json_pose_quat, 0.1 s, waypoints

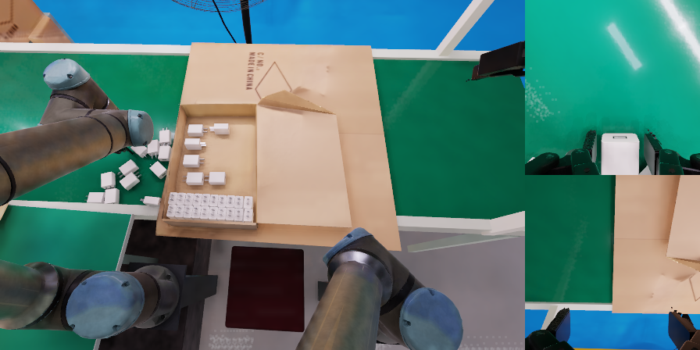R 378 -362 427, 51 -1 -86, 0 100 -1, 87. L 436 439 23, 0 0 -100, 82 -58 0, 46. Camera 70 -8 750, 36 4 -93, 5 -100 -2
{"right": {"position": [0.378, -0.362, 0.427], "rotation": [0.263, -0.004, 0.965, -0.005], "gripper": 0.087}, "left": {"position": [0.436, 0.439, 0.023], "rotation": [0.000, 0.889, 0.459, -0.001], "gripper": 0.046}}

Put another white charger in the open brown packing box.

{"left": {"position": [0.436, 0.439, 0.020], "gripper": 0.042}}
